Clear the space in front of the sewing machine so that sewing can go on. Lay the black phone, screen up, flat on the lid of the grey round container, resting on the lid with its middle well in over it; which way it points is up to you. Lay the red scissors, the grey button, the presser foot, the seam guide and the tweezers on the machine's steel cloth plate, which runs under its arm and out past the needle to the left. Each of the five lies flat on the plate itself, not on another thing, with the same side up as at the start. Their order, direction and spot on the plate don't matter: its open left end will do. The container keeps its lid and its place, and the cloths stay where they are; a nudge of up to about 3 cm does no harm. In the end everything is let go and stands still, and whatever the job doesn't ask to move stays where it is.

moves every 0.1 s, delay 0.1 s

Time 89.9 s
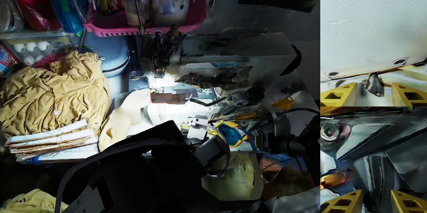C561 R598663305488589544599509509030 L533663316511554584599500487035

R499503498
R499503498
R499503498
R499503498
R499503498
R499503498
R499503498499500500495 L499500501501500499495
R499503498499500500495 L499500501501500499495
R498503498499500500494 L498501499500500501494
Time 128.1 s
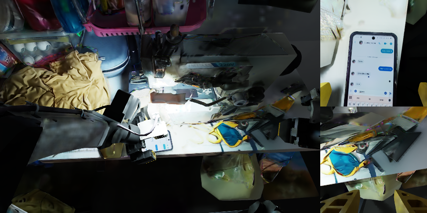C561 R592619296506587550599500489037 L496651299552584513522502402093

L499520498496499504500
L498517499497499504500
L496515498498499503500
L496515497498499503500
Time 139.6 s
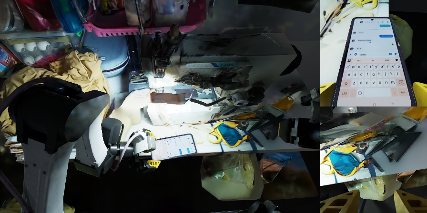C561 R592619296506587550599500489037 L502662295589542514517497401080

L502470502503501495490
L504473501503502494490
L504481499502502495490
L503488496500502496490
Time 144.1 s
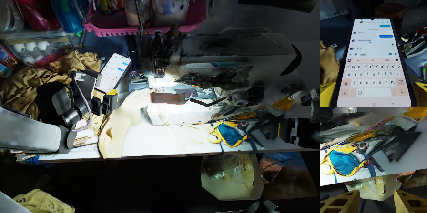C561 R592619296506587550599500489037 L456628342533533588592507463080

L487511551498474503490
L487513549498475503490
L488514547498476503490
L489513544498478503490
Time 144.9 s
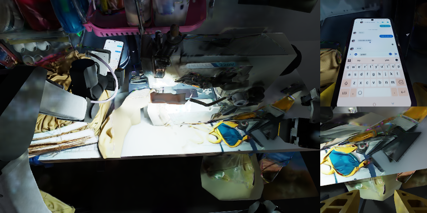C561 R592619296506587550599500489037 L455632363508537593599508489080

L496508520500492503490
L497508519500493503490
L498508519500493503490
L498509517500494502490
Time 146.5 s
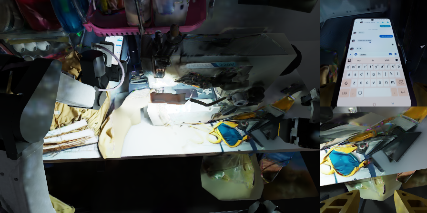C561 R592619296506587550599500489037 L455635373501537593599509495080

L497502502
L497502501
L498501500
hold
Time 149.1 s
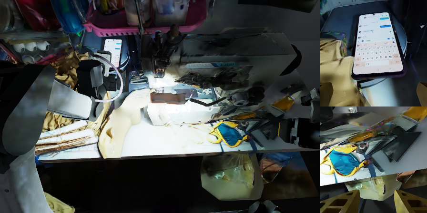C561 R592619296506587550599500489037 L453636362498541591599511497089

L500489494501500498460
L501489495501500498460
L500490495501500498460
L500490495501500498462
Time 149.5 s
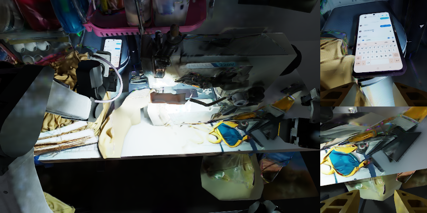C561 R592619296506587550599500489037 L453636362498541591599510497028

L501492496501500498481
L501496498
L501500498
L501502498
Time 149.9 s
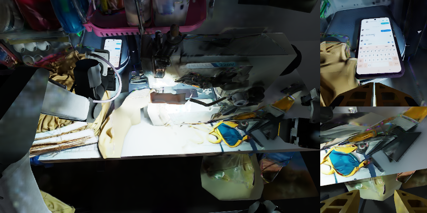C561 R592619296506587550599500489037 L453633361498540592600509498000

hold
hold
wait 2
L504502501500500498500
L507506502500501497500
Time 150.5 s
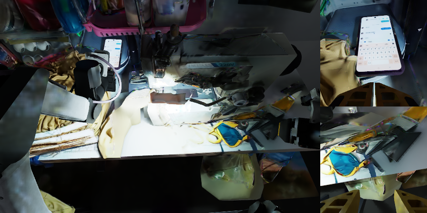C561 R592619296506587550599500489037 L453634361498540591600508498000

L511509503500501495500
L514512504500502495500
L512513504499502496500
L510517505498502497500
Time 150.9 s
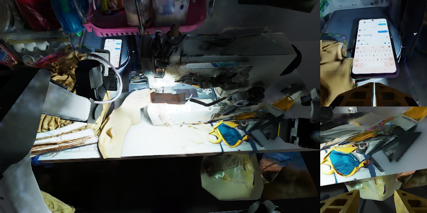C561 R592619296506587550599500489037 L455633361500539592600505498000

L509519506498501497500
L510519508498501497500
L510515509
L509512511
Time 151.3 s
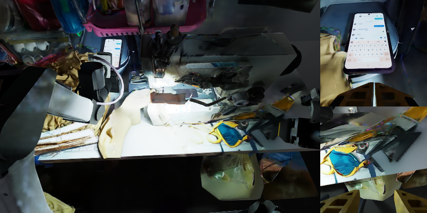C561 R592619296506587550599500489037 L456636361502541591600502498000

L508512512
L507513512500501499500
L506512510
L505511508
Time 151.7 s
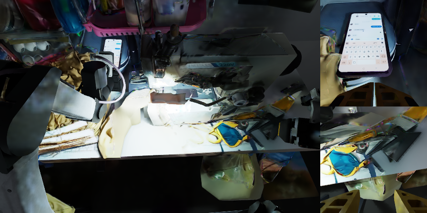C561 R592619296506587550599500489037 L457637363502541591600501497000

L505509507
L505510507
L505509507
L505510507
L504508504
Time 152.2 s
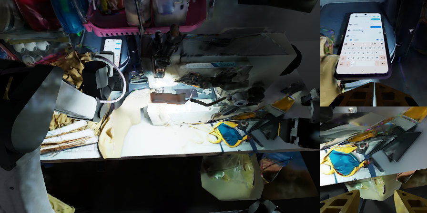C561 R592619296506587550599500489037 L458638364502540591600500497000

L502505502
L501501502
hold
hold
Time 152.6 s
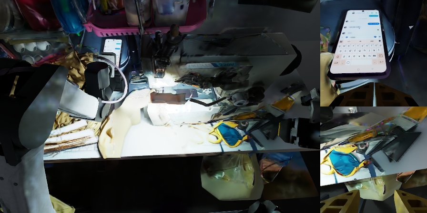C561 R592619296506587550599500489037 L459639364503541591600500497000

hold
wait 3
L500500503
L499499507501500500500
L499499510501499500500
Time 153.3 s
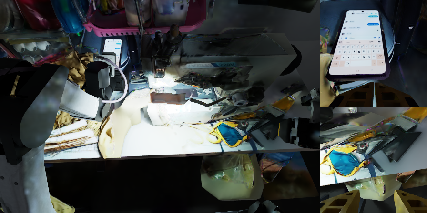C561 R592619296506587550599500489037 L459639366503540592600500497000

L498500511501498500500
L496500511501498500500
L495501511501497500500
L495502511501497500500
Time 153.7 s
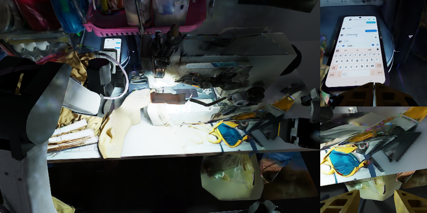C561 R592619296506587550599500489037 L460638369503538593600500497000

L494502511501497500500
L493503511501496501500
L492504511501496501500
L491504507500496501500
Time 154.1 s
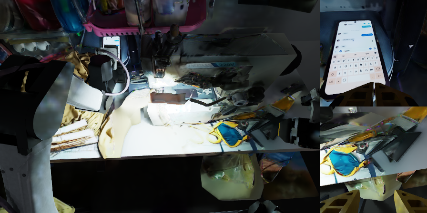C561 R592619296506587550599500489037 L460637374503535594600499497000

L490505505500495501500
L490505506500495501500
L490505506500495501500
L490505506500495501500
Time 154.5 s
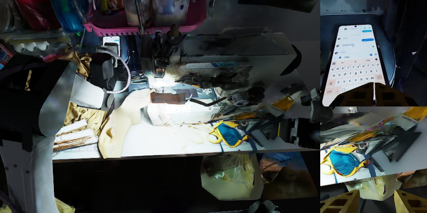C561 R592619296506587550599500489037 L460637376502533594600499498000

L490505506500495501500
L490505506500496501500
L490505503499496501500
L491506501499497501500
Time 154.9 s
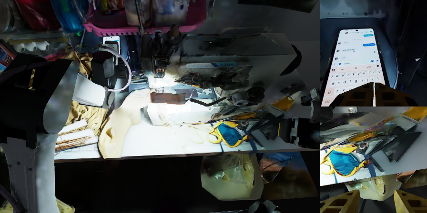C561 R592619296506587550599500489037 L460637379501531595600499500000

L491506500499497501500
L491506499498497501500
L492506499498497501500
L492506499498497501500
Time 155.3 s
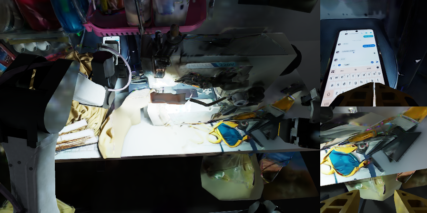C561 R592619296506587550599500489037 L460637379501531595600499500000

L493506499498497501500
L494505498
L495505498
L496505498
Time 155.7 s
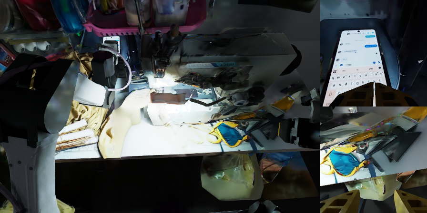C561 R592619296506587550599500489037 L459637379499531595600500501000

L496505498
L497504498
L497504498
L497504499
L497504498
L498504498
L498504498
L498504498
L498504498
L498504498
L498503499
L498503499
L498503499
L498502499
L498503499
L498502499
L498502499
L499502499
L499502499
L499502499
L499502499
L499502499
L499502499
L499498497
L499495496
L498492492
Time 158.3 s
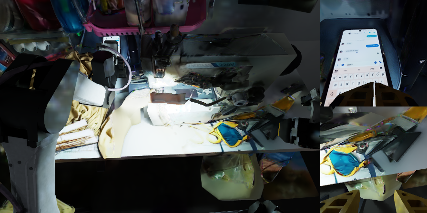C561 R592619296506587550599500489037 L459637379498531595600500502000

L499490490
L500488487499499499500
L502487486
L502487483501499499500
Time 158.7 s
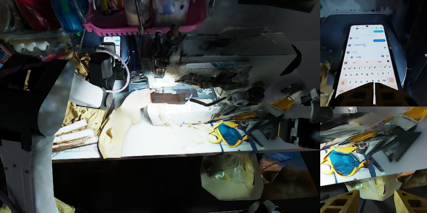C561 R592619296506587550599500489037 L456637376496534594600500504000

L503488482
L504491482
L507488486504501499500
L509473498509502499500
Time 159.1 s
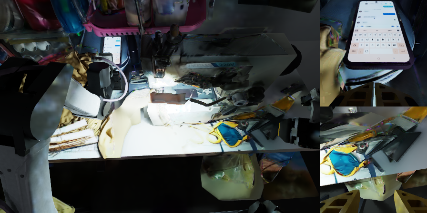C561 R592619296506587550599500489037 L454644366493542590600502507000

L512468506511502498500
L512470508511503499500
L512471509510503499500
L513474511510503499500
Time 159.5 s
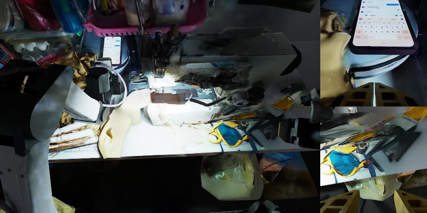C561 R592619296506587550599500489037 L453645364492541591600501508000

L513477513509503499500
L513478513509503499500
L513477515509503499500
L513478518509503499500
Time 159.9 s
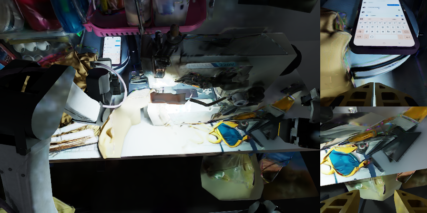C561 R592619296506587550599500489037 L453646364492541591600501508000

L513477518509503499500
L513476518509503499500
L513474516509503499500
L513473516509503499500
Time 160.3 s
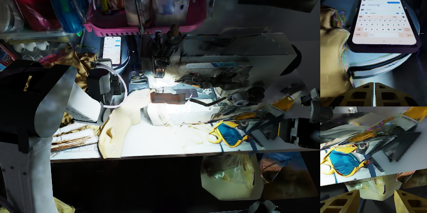C561 R592619296506587550599500489037 L453647364492541591600501508000

L513473516509503499500
L513473516509503499500
L513474515509503499500
L511476513508503499500
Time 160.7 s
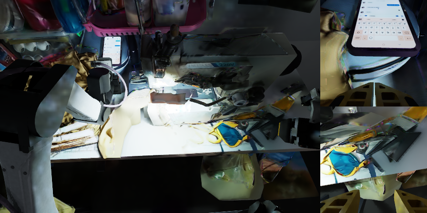C561 R592619296506587550599500489037 L453645366492539592600501508000

L509484507505503500500
L507492502
L506494501
L506494501
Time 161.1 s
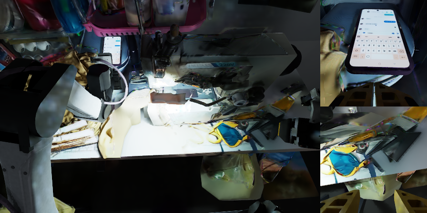C561 R592619296506587550599500489037 L454642368493535593600500508000

L505494501
L504494501
L502495501
L501495501
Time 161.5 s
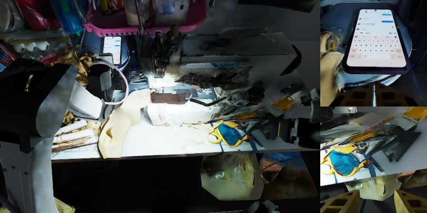C561 R592619296506587550599500489037 L455642368493535593600500507000

L501495501
L501495500
L500495500
L500496500
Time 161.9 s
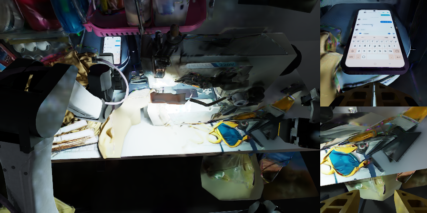C561 R592619296506587550599500489037 L455642368494535594600500506000

L500498500
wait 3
L499500502
L499500505
L499500508
